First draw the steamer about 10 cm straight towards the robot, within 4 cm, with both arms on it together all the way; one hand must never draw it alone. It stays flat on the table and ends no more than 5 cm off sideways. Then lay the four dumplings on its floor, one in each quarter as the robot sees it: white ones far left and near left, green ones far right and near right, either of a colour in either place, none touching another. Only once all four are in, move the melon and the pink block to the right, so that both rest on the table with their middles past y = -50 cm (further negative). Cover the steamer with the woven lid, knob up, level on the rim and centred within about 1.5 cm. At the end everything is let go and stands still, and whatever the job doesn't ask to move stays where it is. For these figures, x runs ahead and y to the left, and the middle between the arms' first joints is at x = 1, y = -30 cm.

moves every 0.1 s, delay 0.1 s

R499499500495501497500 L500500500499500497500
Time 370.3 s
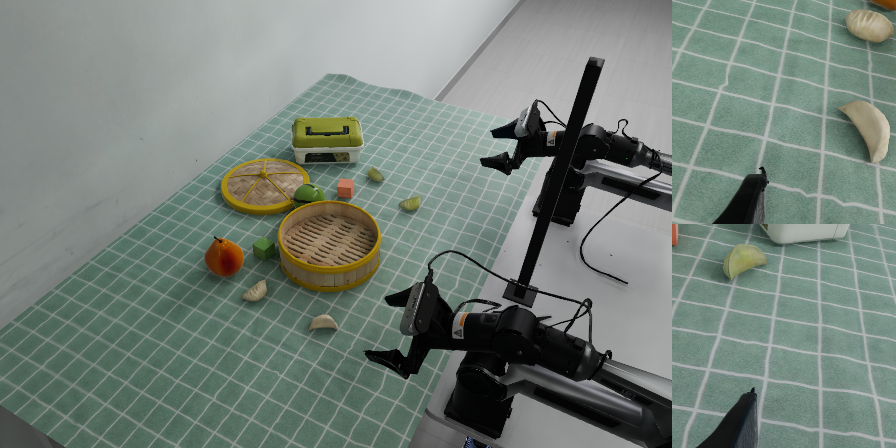C540 R590680532418536545541483589100 L521683398418541541535480591100

R499498500490503495500 L499499500497499494500
R494492498483503490500 L498498502495500489500
R489486495478502487500 L498495504493501487500
R473480490476500482492 L495492510491503483495
R460477486474498478492 L492490515490505481495
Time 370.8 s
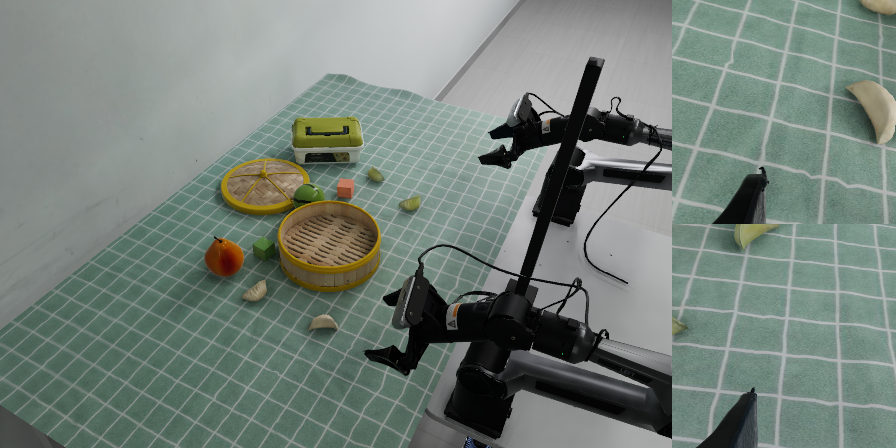C540 R587678531427559535541497591097 L520682399426556537532482593098

R444476484478499477487 L485488526488507480489
R435478484483501477491 L479487533487508479491
R431485481488502480488 L473489538487507482487
R429491478491502483492 L470491540487507484491
R430497474494502486488 L470496543489506487487
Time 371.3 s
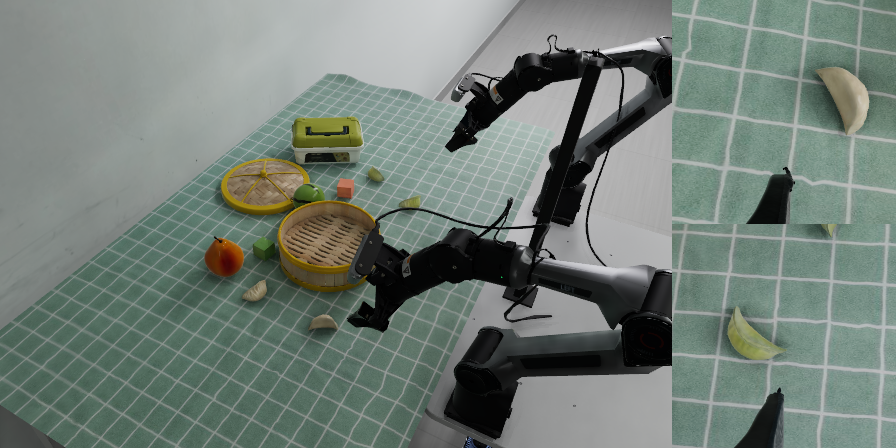C540 R564671524448584516540507591080 L513677410447578532537487592081

R431502472497503488491 L469500544490506489490
R434505467499503490488 L470504545491505492487
R436508464500504492492 L471507545491505493491
R440513460500504494488 L474508543493504495488
R442516458501504495491 L476510541494504495491
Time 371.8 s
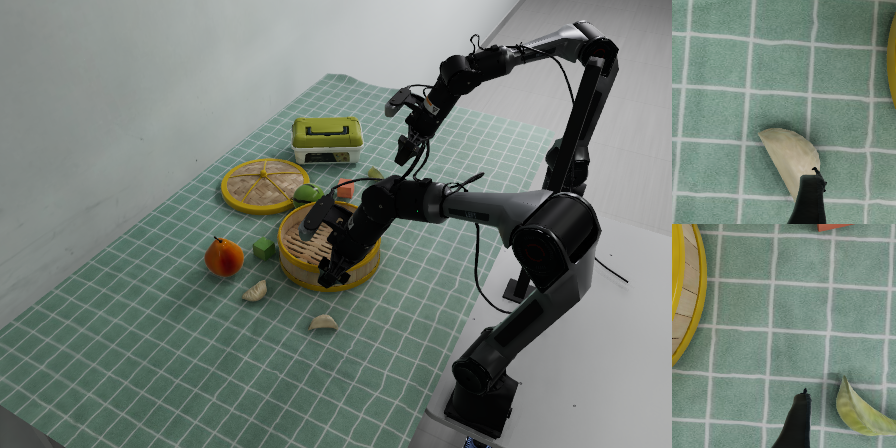C540 R535674510464592514543504590061 L500678428462589524543494590059

R450517458501504497490 L480511536495504496490
R456517460501504498494 L483511532495503497494
R467513469501503499494 L488509526496503498494
R474510475502503499500 L491507521496502499500
R486504487 L494504512
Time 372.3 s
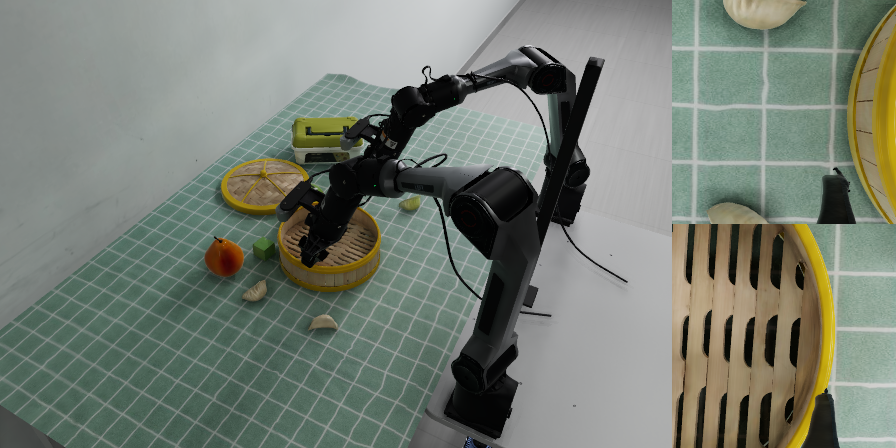C540 R516683493469594516547501588047 L492682442468592520547497588045

R493499495 L497502506
R498497500 L499501502
R498496501
R499496501
R499496501
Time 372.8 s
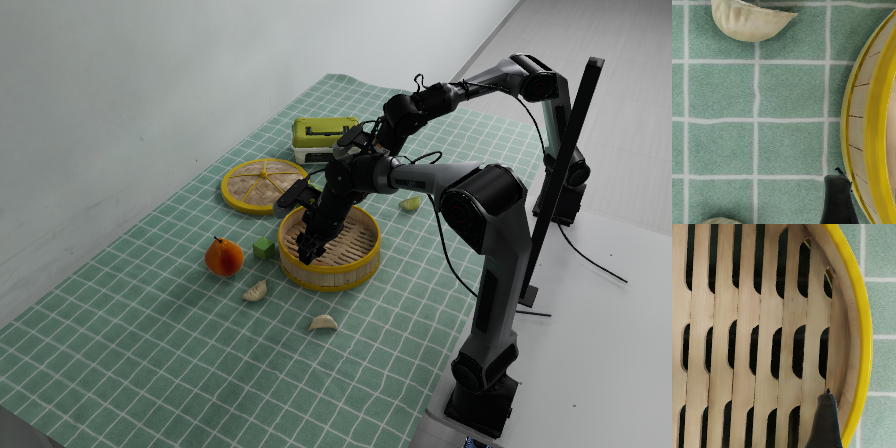C540 R513684491469594517548500588046 L491683444468593519547498588045

R499497500
R499498500
hold
hold
hold
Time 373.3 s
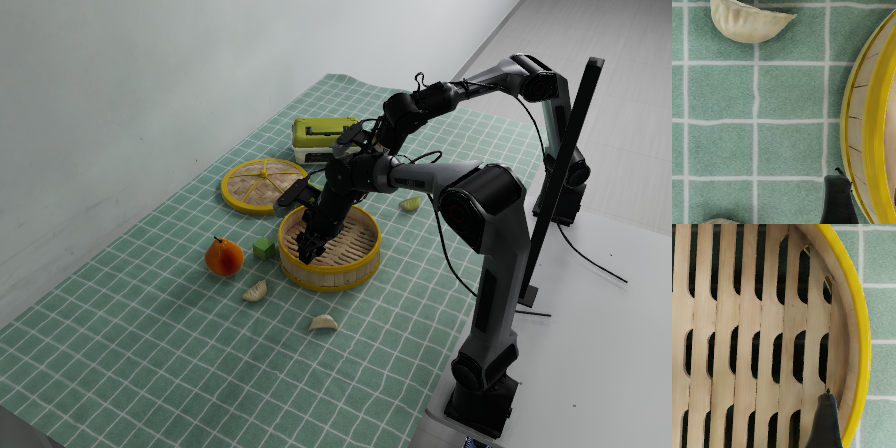C540 R513683491469593518548500588046 L491683444468593518547499588045

R497509501 L497509502
R493518502 L494518504
R491528504 L491526506
R488533505 L489531507
R488531505 L489530505
R489528506 L490527504501500500500
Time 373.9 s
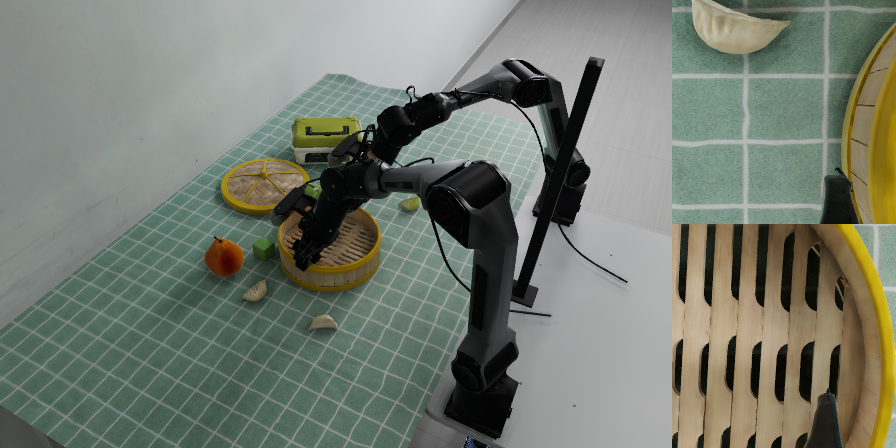C540 R511691491470594518548499588046 L488691447468593518548499588045

R492521505 L492520502
R494516505 L494515500
R497510504499500501495 L496509499501500500495
R498506503499500501495 L498505498501500500495
R499505503499500501492 L499503497501500500492
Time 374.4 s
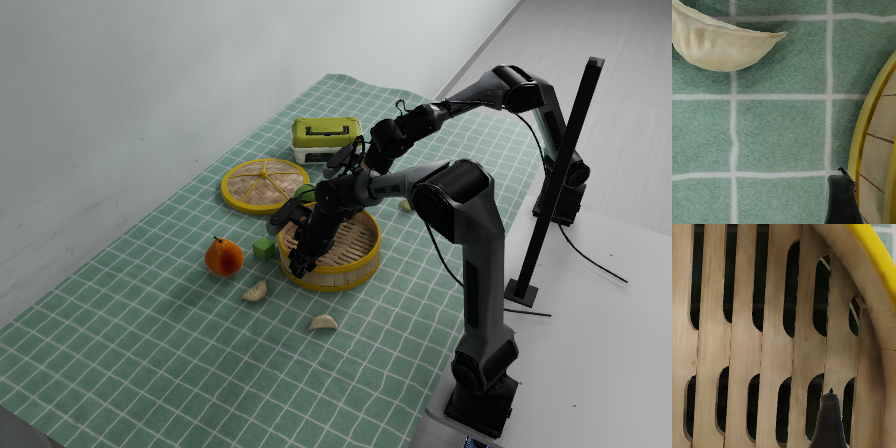C540 R508698492470594518548499588042 L486697448468593519548499588040

R499504502499500501492 L499503497501500500492
R500504502499500501492 L499503497501500500492
R500503502499500501492 L499502498501499500492
R500502502500500501492 L500501499501499500492
R499499501500500501492 L500501499501499500492
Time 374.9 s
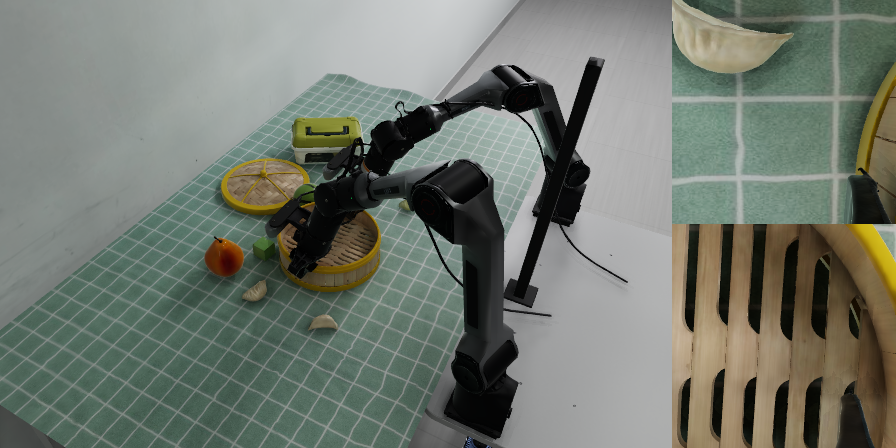C540 R508699493469594517548499588028 L486698448468593519548499588027

R499498501500500500492 L500500500500500500492
R500498500500500500492 L500499500500500500492
R500498500500500500492 L500499500500500500492
R500498500500500500493 L500499500500500500494
R500498500500500500494 L500499500500500500495
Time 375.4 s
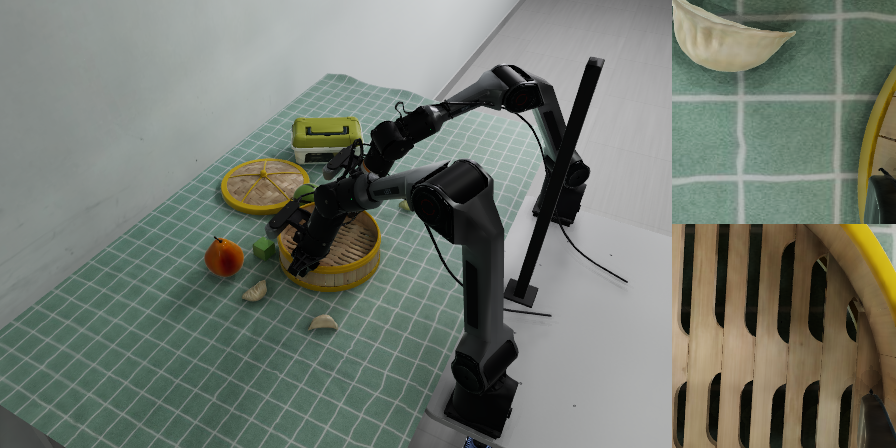C540 R508699493469594517548500588014 L486698447468593519548499588012

R500498500500500500495 L500499500500500500495
R500499499500500500495 L501499501500500500495
R500499499500500500495 L501499501500500500495
R499499499500499500495 L500499501500500500495
R499499500500498500495 L500499501500500500506
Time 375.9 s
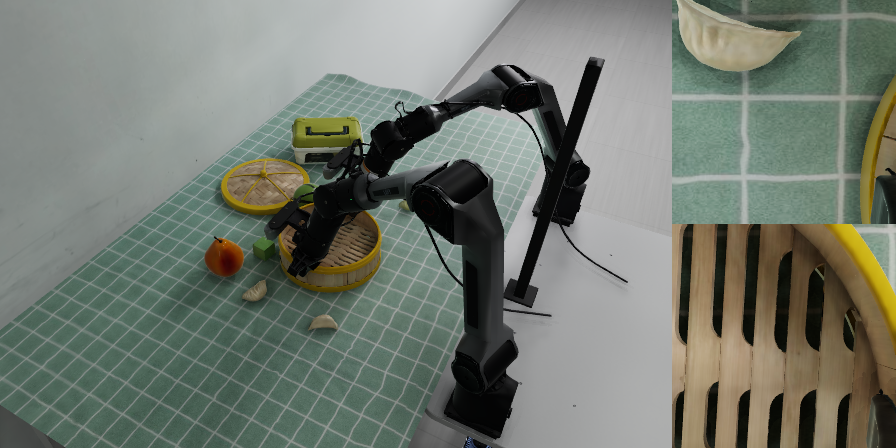C540 R508699493469594517550500587008 L485698447468593519547499588008

R500499500500498500506
hold
hold
hold
hold
